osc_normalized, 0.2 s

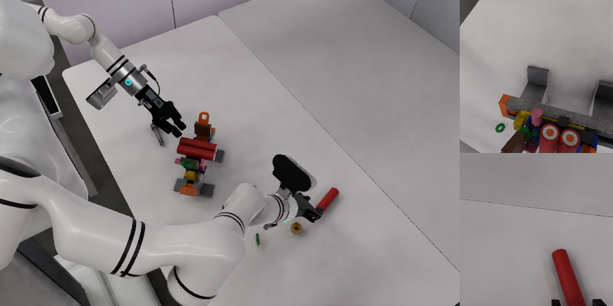R 521 -245 54, 70 6 -71, 14 -99 6, 37. L 325 75 135, 36 -66 -66, 67 67 -31, 28. Camera 115 -540 935, 29 50 -82, 86 -51 0

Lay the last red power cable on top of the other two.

[0.005, 0.006, 0.001, 0.000, -0.002, 0.006, -0.18, 0.000, 0.000, 0.000, 0.000, 0.000, 0.000, 0.13]
